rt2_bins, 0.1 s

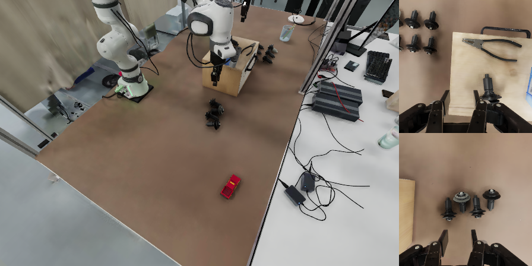R 540 -444 240, 0 -4 -100, 18 -98 4, 42. L 480 44 346, 0 -2 -100, 14 -99 2, 42. Camera 845 -1142 858, -29 49 -82, 87 49 -2

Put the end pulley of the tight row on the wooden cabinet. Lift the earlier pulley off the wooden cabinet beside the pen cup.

0 132 111 113 128 128 128 132 124 118 124 128 128 129 133
